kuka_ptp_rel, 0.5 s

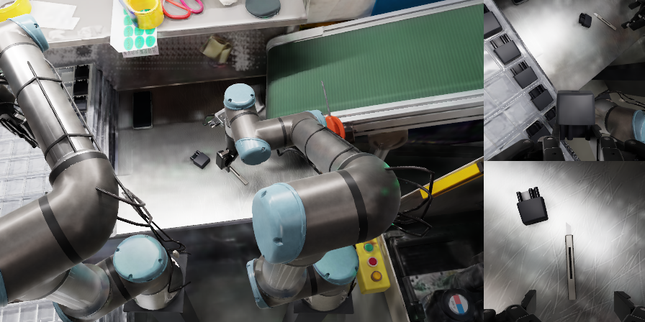R joints 105 -94 130 -127 -90 -203, 342 1 91, 1 1 -100, 61 -79 0, 88. L joints 123 -97 92 -63 -102 -117, 237 479 348, -19 -38 -91, -41 -81 42, 36. Camera -324 -17 1190, 52 1 -85, 1 -100 0

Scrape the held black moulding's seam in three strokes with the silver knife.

R: PTP_REL {A1 -0.08, A2 -0.09, A3 0.37, A4 -0.53, A5 0.05, A6 -0.42}
L: GRIP(0.0)
